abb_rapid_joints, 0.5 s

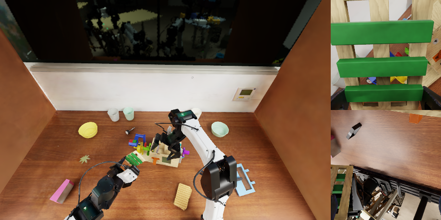R joints 21 107 103 -87 -38 29, 285 -32 223, -24 56 -79, -24 -82 -52, 92. L joints -41 32 15 3 -20 35, 245 115 201, 91 -33 -25, -41 -67 -62, 66. Camera -57 -32 886, 69 -3 -73, -1 -100 3
T_ROB_R: MoveAbsJ [20.7,107.2,102.9,-87.4,-37.5,29.2], vmax, fine, tool0;
T_ROB_R: g_MoveTo 92.0;
T_ROB_L: MoveAbsJ [-40.9,31.9,14.7,2.7,-20.4,35.2], vmax, fine, tool0;
T_ROB_L: g_MoveTo 66.1;

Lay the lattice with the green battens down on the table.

T_ROB_R: MoveAbsJ [25.1,119.3,115.3,-89.6,-53.5,36.3], vmax, fine, tool0;
T_ROB_R: g_MoveTo 92.4;
T_ROB_L: g_MoveTo 58.7;
